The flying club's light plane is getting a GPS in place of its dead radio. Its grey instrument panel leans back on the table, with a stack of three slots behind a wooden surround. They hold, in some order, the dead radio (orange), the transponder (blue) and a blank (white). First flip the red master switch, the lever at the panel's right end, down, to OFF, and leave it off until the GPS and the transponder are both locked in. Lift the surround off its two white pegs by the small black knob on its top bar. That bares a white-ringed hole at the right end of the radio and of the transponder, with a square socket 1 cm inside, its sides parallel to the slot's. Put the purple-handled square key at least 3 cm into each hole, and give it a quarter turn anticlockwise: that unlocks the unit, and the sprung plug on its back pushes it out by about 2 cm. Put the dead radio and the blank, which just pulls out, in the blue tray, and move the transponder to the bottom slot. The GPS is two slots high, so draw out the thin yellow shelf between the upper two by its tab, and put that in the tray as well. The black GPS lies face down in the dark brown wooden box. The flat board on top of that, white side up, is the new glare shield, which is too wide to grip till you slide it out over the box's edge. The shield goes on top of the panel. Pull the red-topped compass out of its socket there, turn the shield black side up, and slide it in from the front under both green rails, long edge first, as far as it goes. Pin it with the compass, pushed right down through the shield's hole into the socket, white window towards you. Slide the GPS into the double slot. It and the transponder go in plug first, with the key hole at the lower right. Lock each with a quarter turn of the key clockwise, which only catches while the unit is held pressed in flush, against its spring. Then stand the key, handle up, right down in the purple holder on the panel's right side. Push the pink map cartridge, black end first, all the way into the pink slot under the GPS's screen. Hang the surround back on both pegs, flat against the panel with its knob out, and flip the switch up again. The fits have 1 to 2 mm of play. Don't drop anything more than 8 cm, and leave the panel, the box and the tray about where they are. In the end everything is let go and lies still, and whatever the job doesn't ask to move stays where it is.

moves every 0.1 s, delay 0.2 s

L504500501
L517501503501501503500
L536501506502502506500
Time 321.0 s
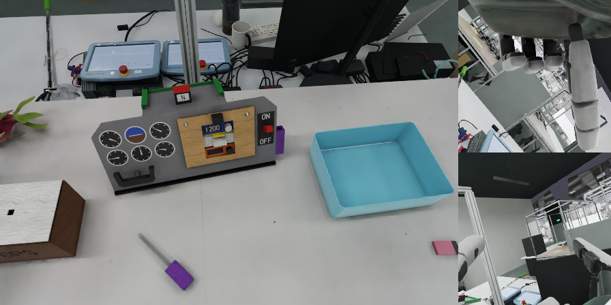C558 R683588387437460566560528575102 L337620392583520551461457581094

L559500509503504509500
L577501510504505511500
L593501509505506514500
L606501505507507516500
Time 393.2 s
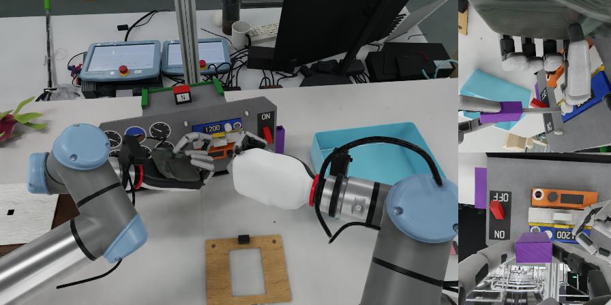C558 R513649340487556582403509478036 L488657360567484572527596496000

R501501500504493479490
R501501500504493480490
R501501501505492480490
R501501501505492480490
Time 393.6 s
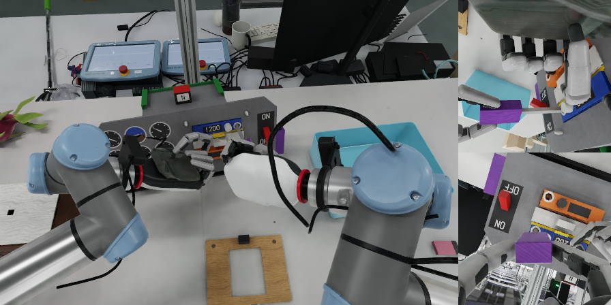C558 R513649339494555584411535471036 L488657360567484572527596496000

R501501501505492479490
R501500501505493480490
R501500501505493480490
R500501500505493480490
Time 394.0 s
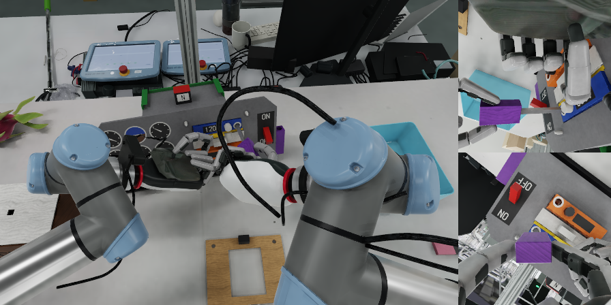C558 R513649339499550587426558465036 L488657360567484572527596496000

R500502500505492479490
R500501500505492479490
R500501500505492480490
R500501500505493480490
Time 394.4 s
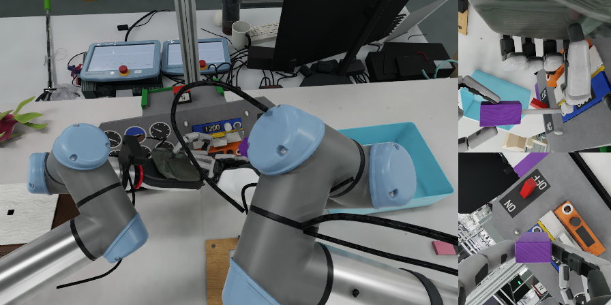C558 R513649339502544590446576464036 L488657360567484572527596496000

R500501501505493480490
R500500500505493480490
R500500500505492480490
R501500500505492479490
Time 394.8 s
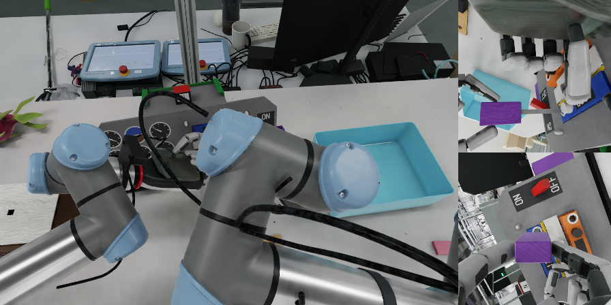C558 R513649339504538593470589465036 L488657360567484572527596496000

R500501501505492479490
R500500501505493479490
R499500500505493480490
R499500500502498494490
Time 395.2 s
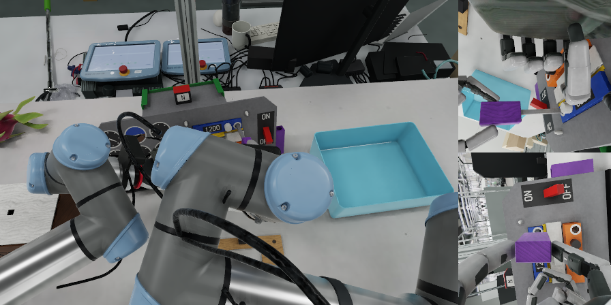C558 R514649339504531595497595469036 L488657360567484572527596496000

R499500500498503509490
R500501500497504513490
R502501501499502506490
R502501500501493502490
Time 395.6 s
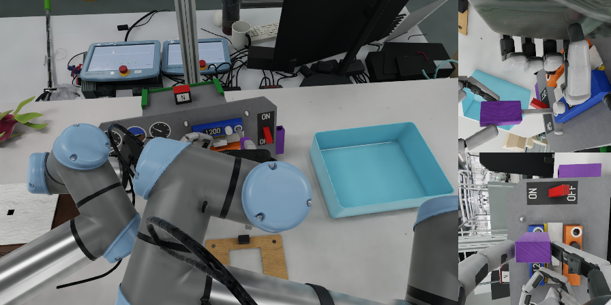C558 R513649339503530595502596470036 L488657360567484572527596496000

R501501500500486504490
R501501500500481505490
R502502501500481505490
R502501500501481506490
